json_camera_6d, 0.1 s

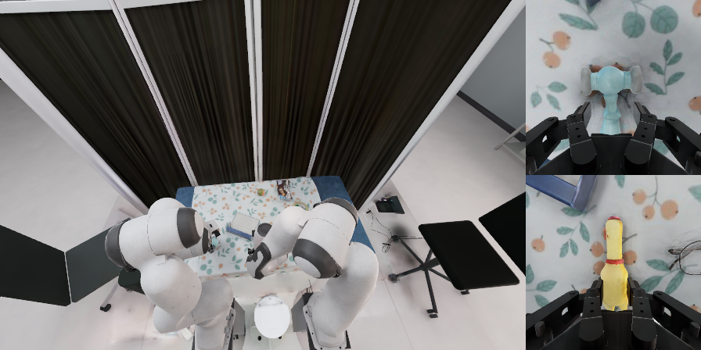R -18 438 1075, -9 64 76, 99 0 11, 29. L -303 398 1112, 2 63 77, 59 62 -52, 56. Camera 1133, -2 -64 -77
{"right": {"position": [-0.018, 0.438, 1.075], "rotation": [-0.071, -0.768, 0.636, 0.994, 0.001, 0.113], "gripper": 0.029}, "left": {"position": [-0.303, 0.398, 1.112], "rotation": [0.805, -0.468, 0.363, 0.593, 0.616, -0.519], "gripper": 0.056}}

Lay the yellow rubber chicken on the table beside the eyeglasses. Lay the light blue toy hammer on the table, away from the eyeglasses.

{"right": {"position": [-0.018, 0.437, 1.073], "rotation": [-0.078, -0.768, 0.636, 0.993, -0.004, 0.117], "gripper": 0.062}, "left": {"position": [-0.303, 0.398, 1.110], "rotation": [0.804, -0.470, 0.365, 0.595, 0.615, -0.518], "gripper": 0.056}}
